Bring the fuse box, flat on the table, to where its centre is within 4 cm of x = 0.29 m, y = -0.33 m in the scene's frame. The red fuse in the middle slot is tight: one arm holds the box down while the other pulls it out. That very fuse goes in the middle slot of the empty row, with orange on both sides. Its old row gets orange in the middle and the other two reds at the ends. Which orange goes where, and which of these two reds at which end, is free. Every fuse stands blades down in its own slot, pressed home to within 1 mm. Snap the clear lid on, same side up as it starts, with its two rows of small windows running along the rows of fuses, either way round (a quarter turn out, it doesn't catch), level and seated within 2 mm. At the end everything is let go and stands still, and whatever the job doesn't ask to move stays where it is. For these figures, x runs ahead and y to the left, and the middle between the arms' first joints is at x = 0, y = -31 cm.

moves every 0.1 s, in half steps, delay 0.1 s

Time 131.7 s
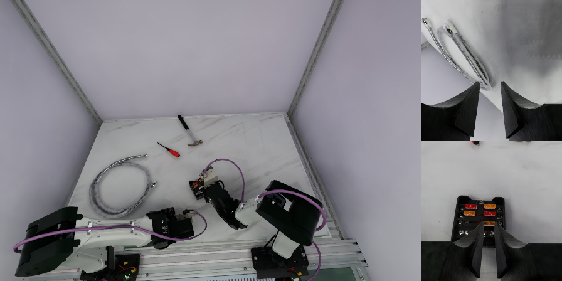C552 R490700344455534582587498549017 L440701309476574563514566427034

R488454519511506519490
R488458516509504517490
R488458516511504516490
R488458516511504516490
R488458516511504516490
R488458516511504516490
R488458516511504516490
R488458516511504516490
R488460516511504516490
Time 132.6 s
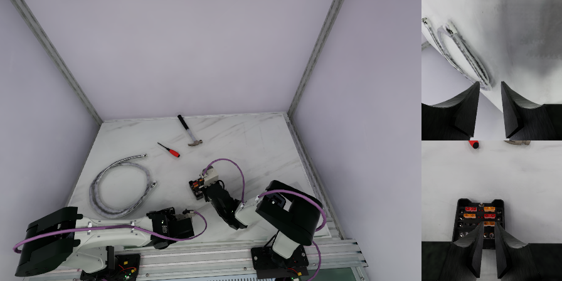C552 R490699345455533583588499548018 L440701309476574563514566427034

R490464513507504513490
R491472511507502510490
R494478508504502508490
R492480507504500508490
R495482506504500505490
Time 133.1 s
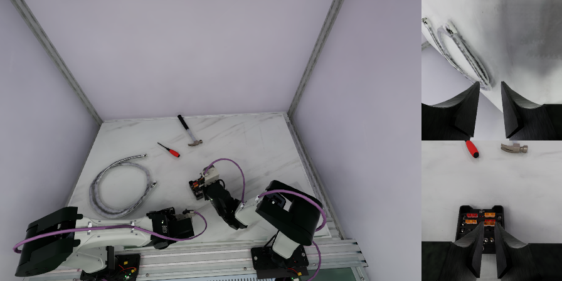C552 R489697346455529584588501547018 L440701309476574563514566427034

R495484506504500505490
R495484506
R495484506
R495486506
R495486506
R495486506
R496492505
R499498504500500503490
R500500503
R503510502498498499490
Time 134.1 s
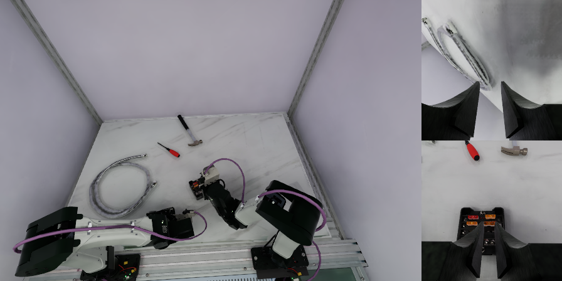C552 R489696346454527585588502547018 L440701309476574563514566427034

R503516502
R503518502
R503524500496498495490
R504526498495498494490
R504522498495498494490
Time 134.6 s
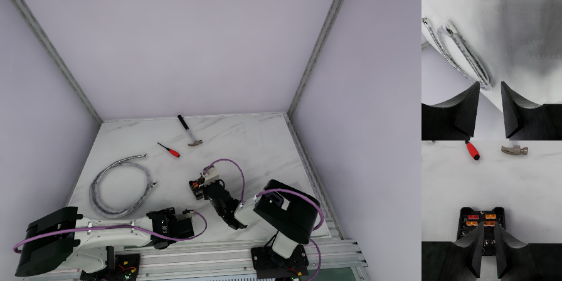C552 R489697346454527585588502547018 L440701309476574563514566427034

R507526498495498494490
R507528498493498492490
R507532498494498491490
R507532498494498491490
R508534496494498491490
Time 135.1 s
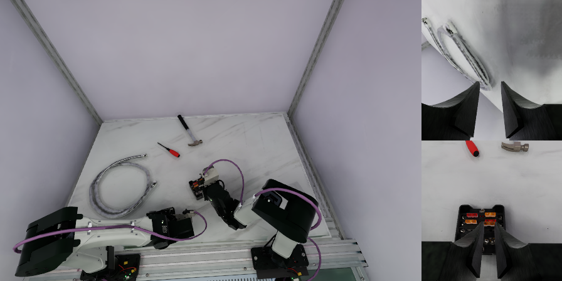C552 R489699346455529584588501547018 L440701309476574563514566427034

R507530498493498492490
R510530497493498492490
R511530496492498491490
R510530493493498490490
R512534491491498488490
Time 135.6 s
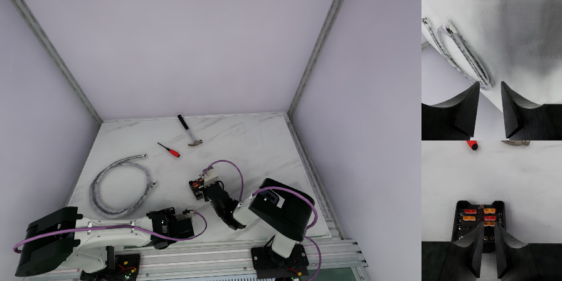C552 R489701346456531584588500547018 L440701309476574563514566427034

R514538491490498487490
R517540491490498487490
R519542489490498487490
R519544489488498486490
R517544488488498486490
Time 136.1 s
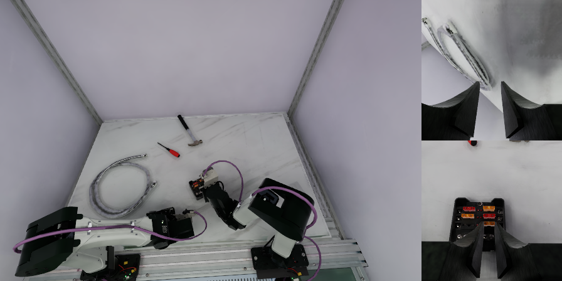C552 R490702345456533584588499547018 L440701309476574563514566427034

R521548486488498483490
R522550484486496482490
R525552484486498482490
R526558482485496481490
R529562479484496478490
R529564479483496477490
R531570476481496475490
R535574474479496474490
R535576474479496474490
R538580471478496470490
R540586468476496469490
R500500500500500500490
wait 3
R501502498498500499514
R501502498498500499509
R500502500498500499508
hold
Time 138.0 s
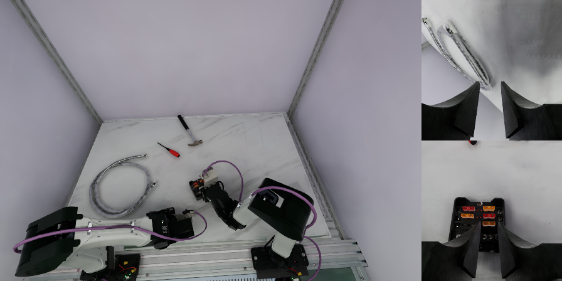C552 R490703345456533584588499547027 L440701309476574563514566427034

hold
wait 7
R496484502504500505500
R495468504507500508500
R494454505509500512500 L518484503498508503500
R491440506511500516500 L534470506494518508500
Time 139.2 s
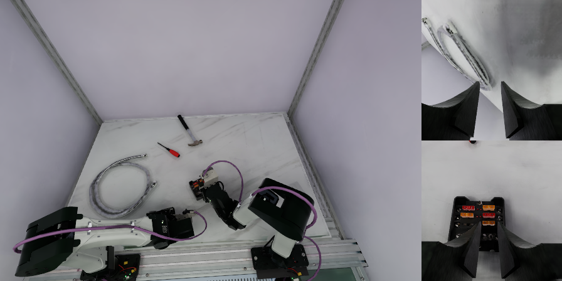C552 R490702345456533584588499547027 L440701309476574563513566426034

R516448505502510514500 L551468509491538516500
R544466501493518510500 L560474508485554523500
R574492496478534506500 L576486506479572534500
R596518490465546503500 L600490508474586538500
R629538483452558501500 L630494514475592536500
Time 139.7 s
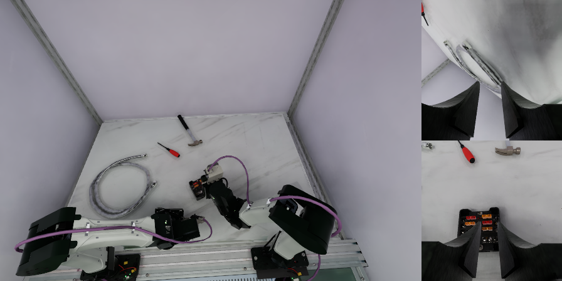C552 R493692346460530586591508540027 L450696311484576563486562422034

R654546477442566501500 L645498515473594535500
R668532478444566505540 L656504516474594533500
R667518479446566509540 L662508516473596532500
R661512480451560511540 L660512514473596532500
R651512480452552514516 L660514514473596532500
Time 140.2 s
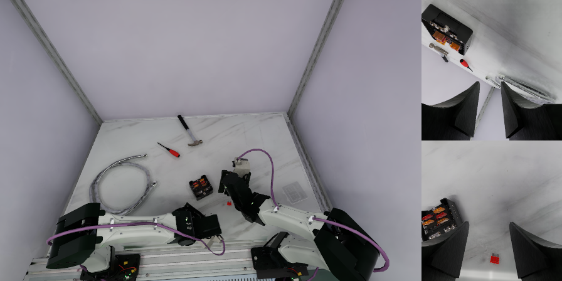C552 R521693345492552585598520497067 L475695314498584555435540436034

R645516478452548514511 L654520512473596532500
R641516480453546515500 L647524512472596534500
R637516482457544517500 L629528513473592532500
R637514482457546520500 L612530518474586533500
R639516480457550520500 L583532513477578530500
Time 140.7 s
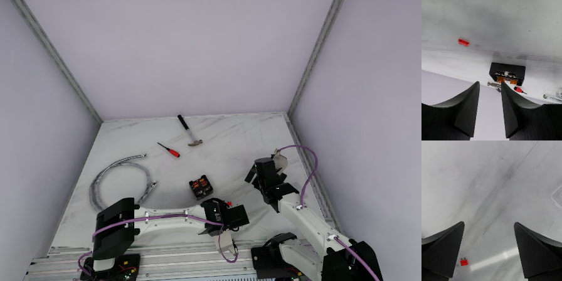C552 R554693345518571568585523453079 L505699317509591541405520477034

R637520482454552520500 L562530507478570529500
R631528484451554521500 L546538505481550521500
R627530486453556522500 L543542510486532512500
R597528486459550521500 L528536506490518507500
R571526486465544519500 L510526503492510504500
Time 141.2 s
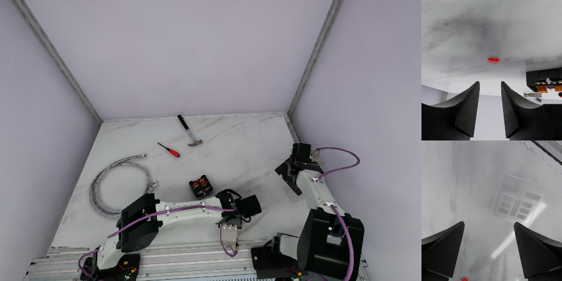C552 R585695344533587536554514417079 L518704321509595531401507508034

R553532490475530516500 L502510501493504502500
R550540498483520512500 L503500502494502498500
R535534497490512507500
R518522499494504505500
R504508508
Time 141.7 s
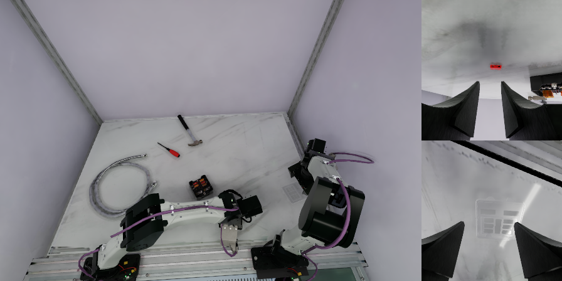C552 R596700343533593518537505407079 L519706320508595529401505511034

R500502510
R500504510
R500504510
R500504510
R500504510
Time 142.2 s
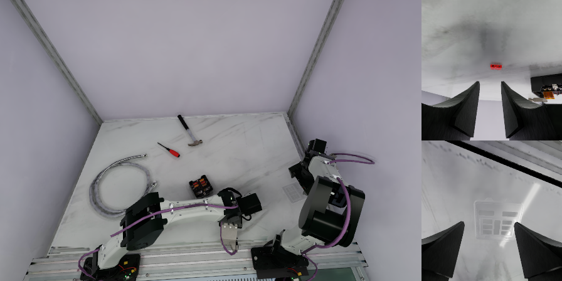C552 R596701342533593517536505407079 L519706321509596527401506510034

R500504510
R500504510
R500502507
hold
hold
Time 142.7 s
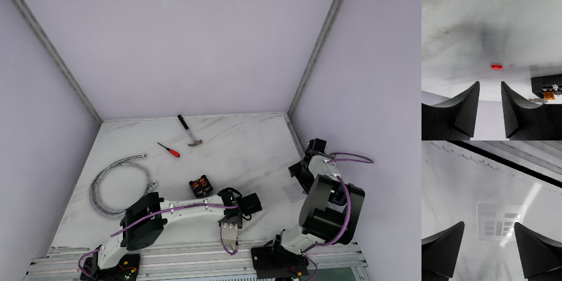C552 R596701343532593518536505407079 L519706321509596527401507510034

hold
hold
L497512500500502503500
L492530504501504508500
L489538504501504508500
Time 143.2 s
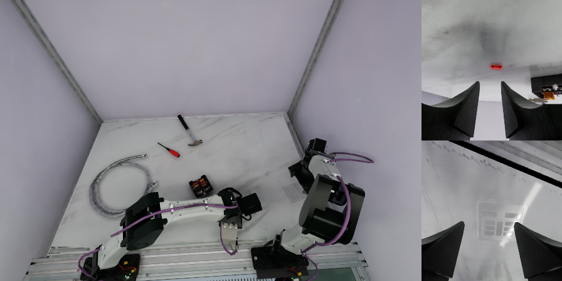C552 R596701344531593518537505407079 L519706321509596527401506511034

L489536504501504508500
L492524504
L492516504
L492512504
L492514504
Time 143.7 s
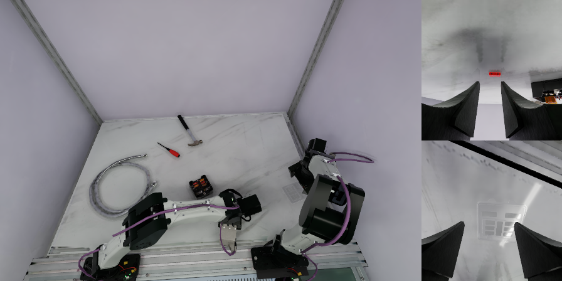C552 R596701344531593518537505407079 L519709321506596526401503513034

L492514504
L492514504
L492514504
L492514504
L490514503
L490512503
L495506504
L498502503
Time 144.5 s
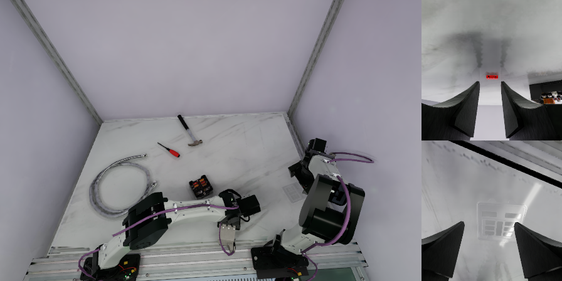C552 R596701344531593518537505407079 L518711321505596526401502513034

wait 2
L499508502502498501500
L499512504500496503500
L498516503
L498516503499498504500
L500508503
L502502504
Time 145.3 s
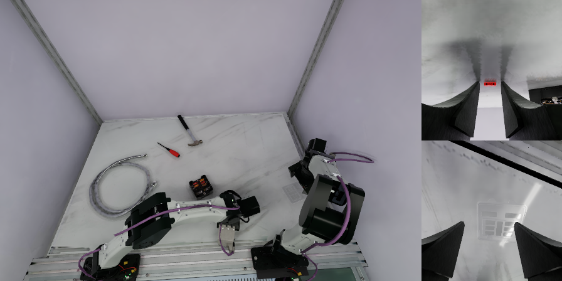C552 R596701344531593518537505407079 L517714321503597525401500513034

L503506502500498500500
L500508503
L499512502500498503500
L499516502
L500500500500500500500
L500500500
hold
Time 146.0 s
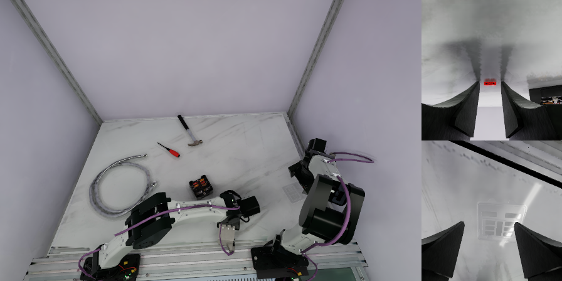C552 R596701344531593518537505407079 L517714321503596526401500513034

hold
L498502499500500500465
L498502499500500500465
L498502499499500502478
L500500497499500502483
L500502497499500502483
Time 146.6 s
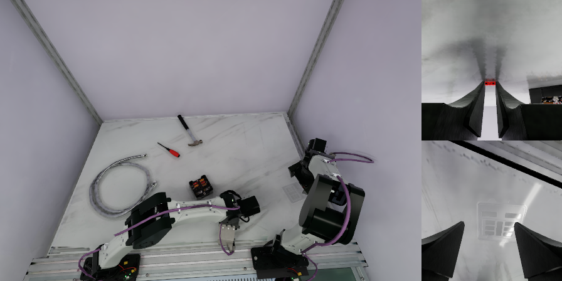C552 R596701344531593518537505407079 L517714322503596527401500513017

L500502497499500502483
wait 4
L501490498500500497490
L506478499501500496490
L507468500500500493490
L509458502502500491490
L502442504503488490490
L494424508506478489490
L491422508508460486490
L491420511512446484490
L491424511516436482490
L490434507516432482490
L481450505519422482490
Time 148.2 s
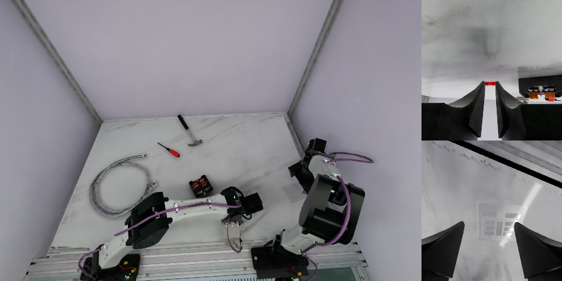C552 R596701344531593518537505407079 L516706324501595531401505489017

L473466502521414483490
L472472501523408483490
L473470502526406479490
L474464508531406473490
L471460511533406470490
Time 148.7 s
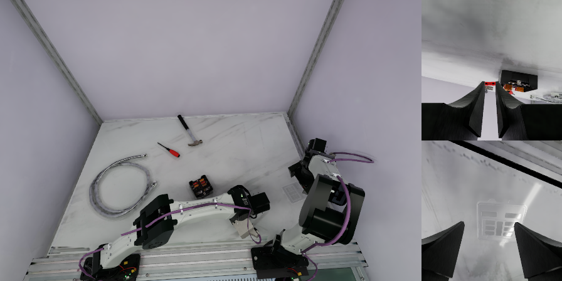C552 R596701344531593518537505407079 L513703326493591540419518445017

L470458512536406467490
L472460514538408464490
L471462515540408460490
L468464518543410460490
L469462524546410457490
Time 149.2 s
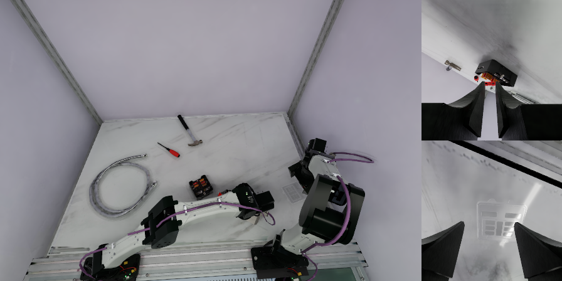C552 R596701344531593518537505407079 L510699328485585551461542418017

L468464531548412454490
L466464532551412451490
L466464532552414449490
L468464531554418446490
L468462531557420443490
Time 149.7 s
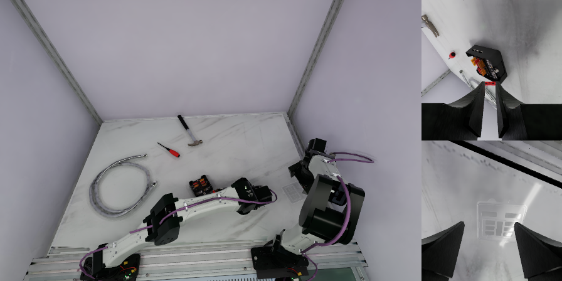C552 R596701344531593518537505407079 L504697332477576560514564425017

L467462530561424441490
L466456532563426437490
L473440532566428430490
L482426537572430422490
L482424537576434420490
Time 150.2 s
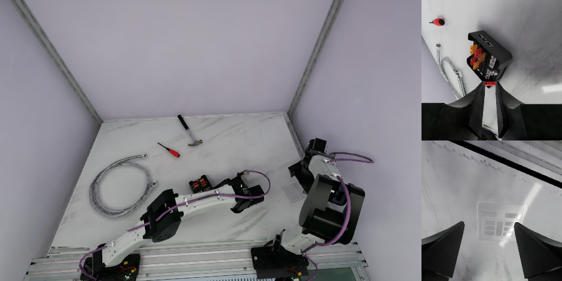C552 R596701344531593518537505407079 L496700335466566567556572459017

L479430537578436421490
L479440534578440421490
L480444533579442420490
L481448528577448423490
L481446525574454426490
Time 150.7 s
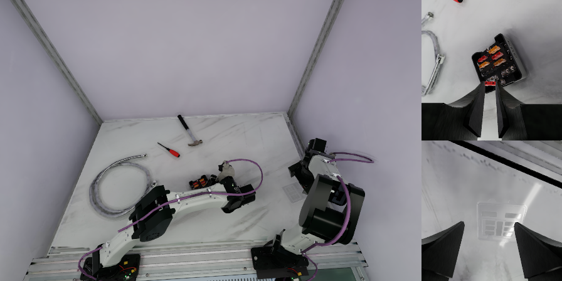C552 R596701344531593518537505407079 L490697338461553575585552508017

L486446525568462431490
L490446523564468436490
L496446525563472437490
L497448523562474439490
L491466518551482453490
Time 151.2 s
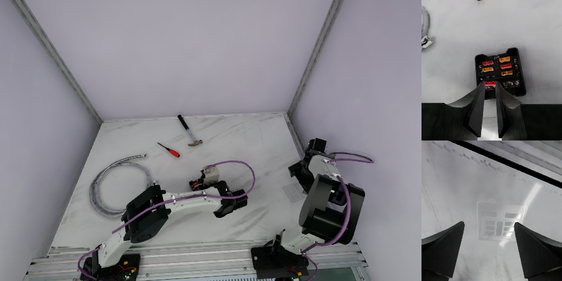C552 R596701344531593518537505407079 L486698339458543580591518538017

L489480514541488466490
L493474512531494476490
L503462512526498479490
L509452514522500484490
L507450513520500487490
